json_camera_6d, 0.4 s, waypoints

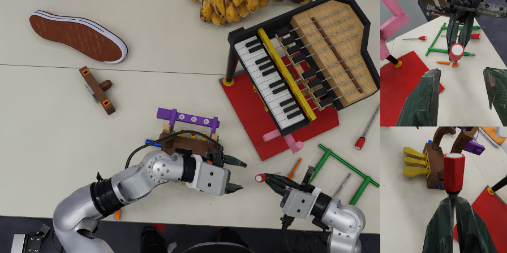R 166 109 806, -77 -39 50, 36 -92 -17, 4. L 103 100 766, 92 16 35, -19 98 6, 40. Camera 933, 0 -31 -95
{"right": {"position": [0.166, 0.109, 0.806], "rotation": [-0.528, -0.050, -0.848, 0.355, -0.920, -0.167], "gripper": 0.004}, "left": {"position": [0.103, 0.100, 0.766], "rotation": [0.333, 0.119, -0.935, -0.189, 0.980, 0.057], "gripper": 0.040}}

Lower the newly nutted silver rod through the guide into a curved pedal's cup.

{"right": {"position": [0.169, 0.108, 0.805], "rotation": [-0.524, -0.057, -0.850, 0.366, -0.916, -0.164], "gripper": 0.000}, "left": {"position": [0.145, 0.104, 0.780], "rotation": [0.335, 0.119, -0.935, -0.187, 0.981, 0.058], "gripper": 0.041}}
